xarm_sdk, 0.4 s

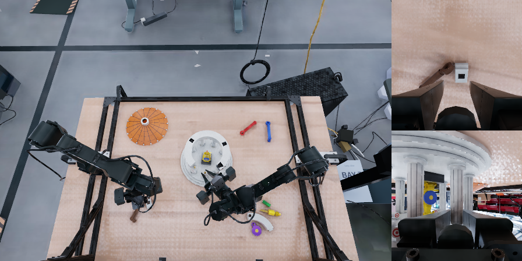R -36 -14 88, 73 60 -33, -64 77 0, 17. L -128 239 58, -25 -8 -96, 28 -96 0, 36. Camera -265 1 1040, 41 3 -91, 1 -100 -2
right.set_servo_cartesian([-35.6, -13.5, 87.6, -179.6, 70.9, -140.0])
right.set_gripper_position(178)
left.set_servo_cartesian([-128.2, 239.2, 58.0, 179.8, 15.3, 16.2])
left.set_gripper_position(384)

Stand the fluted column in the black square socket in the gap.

right.set_servo_cartesian([-33.8, -14.3, 84.9, -178.8, 70.9, -139.5])
right.set_gripper_position(301)
left.set_servo_cartesian([-131.0, 235.6, 54.6, 180.1, 14.8, 15.9])
left.set_gripper_position(397)
